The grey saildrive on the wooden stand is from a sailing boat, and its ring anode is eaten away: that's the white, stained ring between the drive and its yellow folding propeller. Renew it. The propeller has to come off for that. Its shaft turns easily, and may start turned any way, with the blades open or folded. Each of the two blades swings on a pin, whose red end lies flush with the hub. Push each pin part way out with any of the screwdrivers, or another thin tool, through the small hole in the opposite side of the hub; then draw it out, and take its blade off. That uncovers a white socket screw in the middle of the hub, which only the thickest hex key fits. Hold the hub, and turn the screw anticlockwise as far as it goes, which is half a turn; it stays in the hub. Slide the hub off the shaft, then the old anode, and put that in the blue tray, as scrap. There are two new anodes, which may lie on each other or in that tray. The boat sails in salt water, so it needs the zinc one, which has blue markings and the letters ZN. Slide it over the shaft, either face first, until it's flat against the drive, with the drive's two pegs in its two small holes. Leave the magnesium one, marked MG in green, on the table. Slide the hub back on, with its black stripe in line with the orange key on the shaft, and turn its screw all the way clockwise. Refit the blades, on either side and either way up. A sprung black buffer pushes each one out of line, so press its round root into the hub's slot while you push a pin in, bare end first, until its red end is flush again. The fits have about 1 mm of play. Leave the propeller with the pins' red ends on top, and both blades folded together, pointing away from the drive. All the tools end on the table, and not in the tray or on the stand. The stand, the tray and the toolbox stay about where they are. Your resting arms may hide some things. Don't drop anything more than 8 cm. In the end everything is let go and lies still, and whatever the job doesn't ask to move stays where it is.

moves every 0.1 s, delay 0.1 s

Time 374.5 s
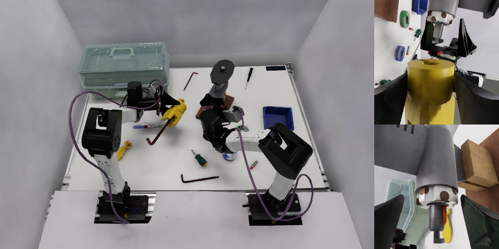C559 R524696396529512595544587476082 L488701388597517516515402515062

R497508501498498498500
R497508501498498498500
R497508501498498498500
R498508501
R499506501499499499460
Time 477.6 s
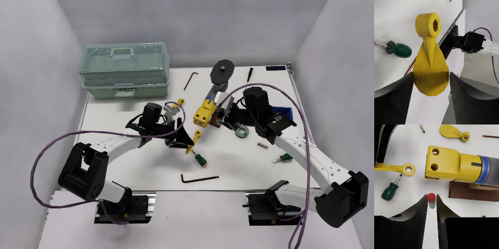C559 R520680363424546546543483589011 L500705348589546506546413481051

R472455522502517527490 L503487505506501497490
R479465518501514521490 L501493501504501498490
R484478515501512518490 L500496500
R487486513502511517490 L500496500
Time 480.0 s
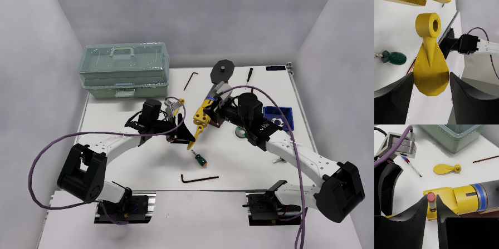C559 R511676370424522561563499578011 L501701349590543508543413475051

hold
L501500503500499500490
L502498506500498499490
L502498506
L502499505
R500502499 L501501504
R501506499 L501502503
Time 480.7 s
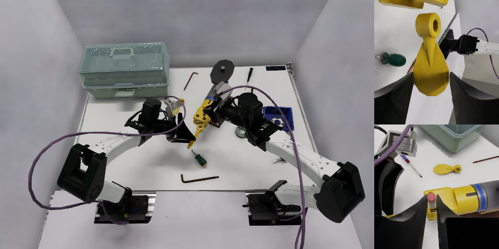C559 R511676370424521561563499578011 L501701350591542508542413474051

R500509499501500500490 L504502506
R500511500 L506502508498499500490
R500507500 L506502508
R500502501 L504504506
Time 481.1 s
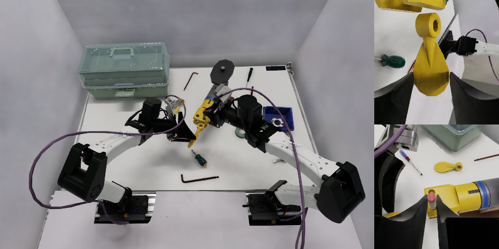C559 R511679369424522561562499578011 L502700352591541509542413474051

L502505503
L501505504
L503505508
L505504511500498501490
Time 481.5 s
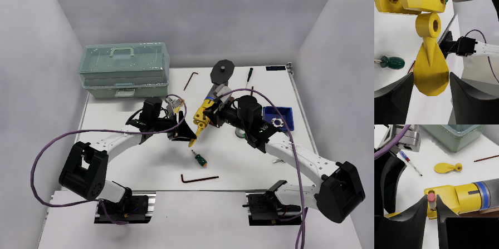C559 R511678370424521561562499578011 L502700352591541508541413474051

L506504513
L506502516502497501490
L506502519503496501490
L505501521503495501490
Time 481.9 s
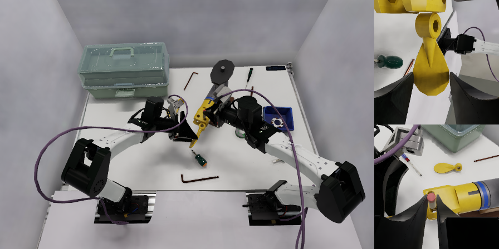C559 R511678370424521561563499578011 L504701351591541503540412476051

L504501519504495501490
L502500518504495501490
L501500519505494501490
L501500519505494501490
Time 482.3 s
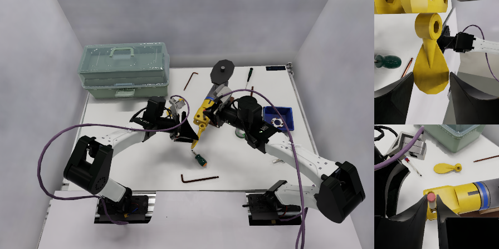C559 R511678370424521562563499578011 L505701350591540501539411477051

L501500519505494501490
L501500519505494501490
L501500519505494501490
L501500519505494501490
L501500519505494501490
L501500519505494501490
L501500519505494501490
L501500519505494501490
L497503515504494502490
L493505510503494503490
L491506506503493503490
L489506502503493503490
L487507498502493503490
L486508493501494503490
L486508489499496503490
L487509486498497502490
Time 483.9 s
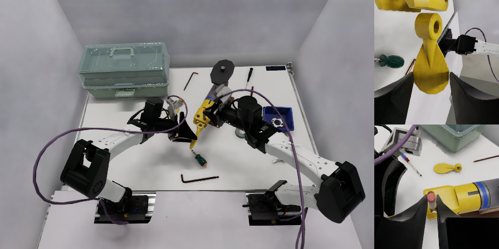C559 R511678370424521562563499578011 L503701350591541506542412475051

L489510488497497502490
L491510493498498502490
L495507498498498502490
L497506502499498501490
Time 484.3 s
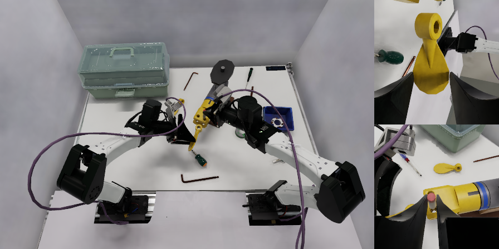C559 R511678370424521562563499578011 L501701348591541506541412475051

L499504504
L500503506501498501490
L500502506
L500503506
L500503505
L499504504
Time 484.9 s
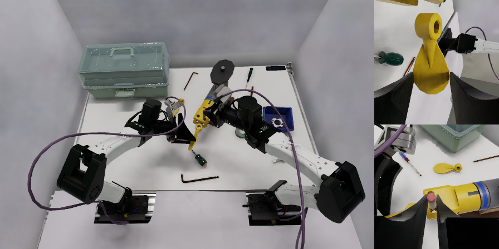C559 R511678370424521562563498578011 L502700349591541507541413474051

L499505504
L499505503
L499504503
L499503502
L499501502
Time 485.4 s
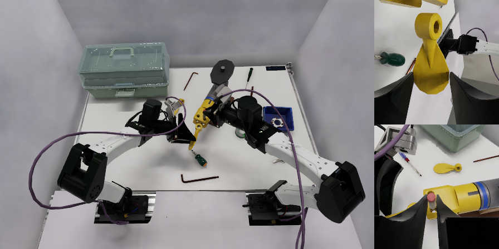C559 R511678370424521562563498578011 L502701350591542508542413475051

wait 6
L501501501
L503502502501500501490
L503502502501502504490
L503502501501504506490
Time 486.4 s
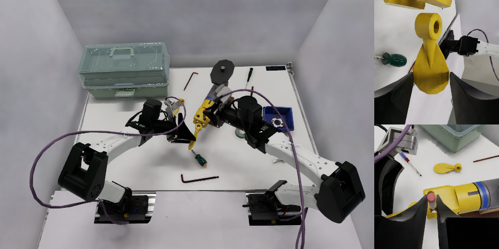C559 R511678370424521562563498578011 L502702351590543509543413475051

L503502499500506508490
L501507495499507510490
L501508496499507511490
L501508496500507511490
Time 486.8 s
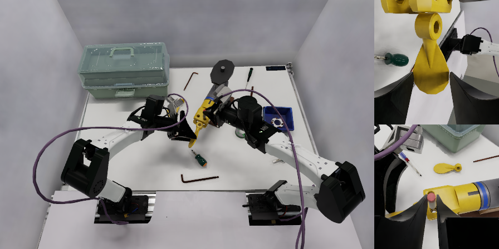C559 R511678370424521562563498578011 L502701352587548504548416474051

L499505495500505507490
L498504494500503504490
L498502494
L500502494
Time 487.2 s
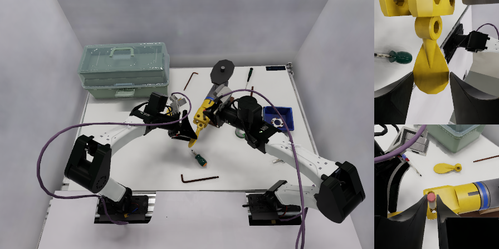C559 R511678370424521562563498578011 L502702352585552502551418472051

L500501494
L500501493
L500501494
L501501493
L500502493
L500502494
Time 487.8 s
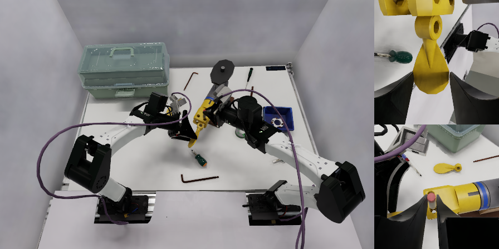C559 R511678370424521562563498578011 L502702352585553501551419472051

L500501495
L500501496
L501500498
hold
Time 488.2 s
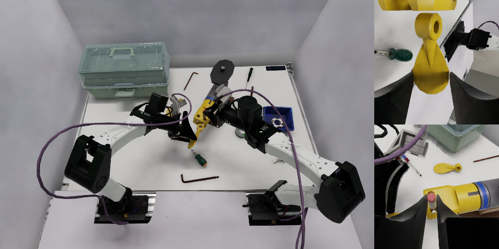C559 R511678370424521562563498578011 L502703351585553500551419472051

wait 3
L502499503501500501490
L504498506501501502490
L504499506
L502502505
R503501500502500502490 L500504505
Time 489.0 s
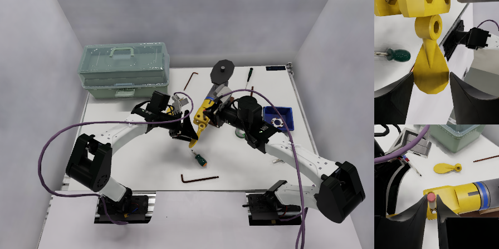C559 R511678370424521562563498578011 L503702351584554498552419471051

R506502499504500505490 L499502505
R507502498505500507490 L501501507
R506493498508499509490 L502501509
R504488499507499510490 L503500510
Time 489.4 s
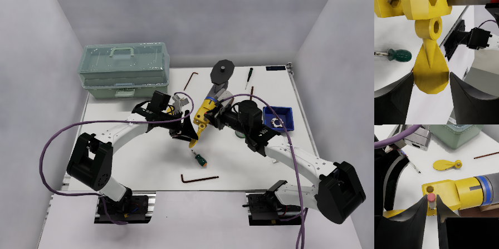C559 R512682369424518562563498578011 L504702352584555498552420472051

R503488499505499508490 L503500511
R502488500503499506490 L503499511
R501488500502499505490 L503499510
R501488500502499505490 L503499506
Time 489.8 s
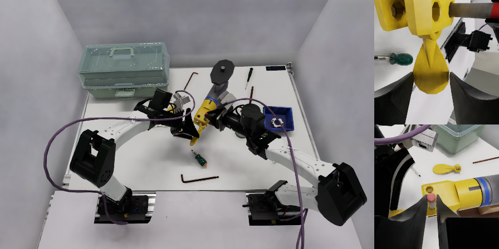C559 R513682369423514562563497578011 L505702355583555498553420471051

R501489500502499504490 L502500503
R501489500502499504490 L501500502
R500490499502499504490 L500500503
R500492499501500503490 L500500503
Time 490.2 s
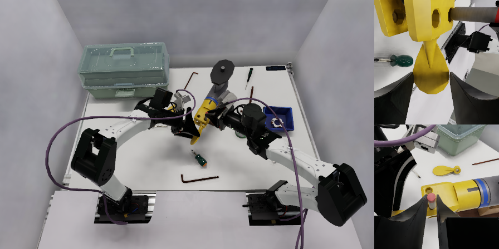C559 R513680369423512562562498578011 L505702355583555499553420471051

R499496499 L500500503
L500500502
L500500502
hold
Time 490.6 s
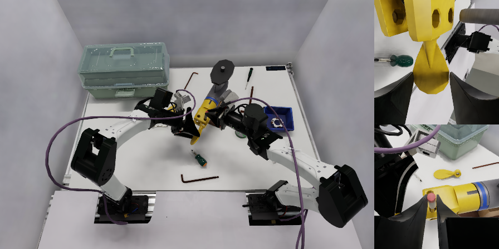C559 R513679369422510562562499578011 L505702355583555499553420471051

hold
hold
hold
hold
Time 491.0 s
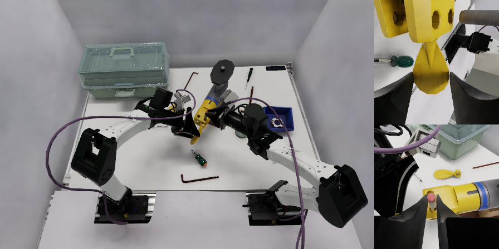C559 R513679369422510562562499578011 L505702355583555499553420471051

hold
R502502500501499501490 L501500501501499501490
R504503499501498502490 L502501502502498502490
R503502499501498502490 L502501502502498502490
R502500499501498502490
R500496500502498502490
R500497499 L500499498
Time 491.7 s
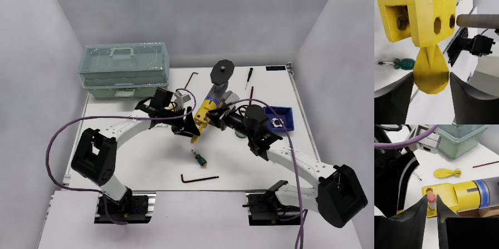C559 R514680368422509562562499579011 L505703357583556502554422469051

R500500499 L501499500
R500502499 L502499503
R499503499 L503498506
R499503499 L503498509
